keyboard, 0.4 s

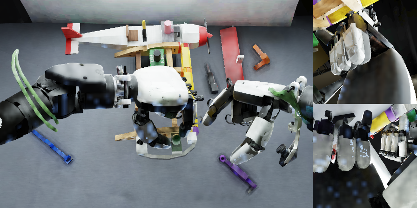R 131 639 238, -86 23 -46, 35 -40 -85, 87, tips 34 130 71, 36 17 81, 25 72 4, 40 72 -9, 54 69 -26. L 36 619 227, 45 50 -74, 88 -10 47, 21, tips 31 -92 68, 31 -47 68, 17 -69 6, 31 -69 -8, 46 -70 -20. Camera 745, 0 90 44, 100 0 0

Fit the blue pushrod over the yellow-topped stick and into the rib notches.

R> r6 w7 i6 q2 l3 x39 thumb 2 -14 1 index 2 12 -1 L> a3 r21 z7 thumb 0 -1 0
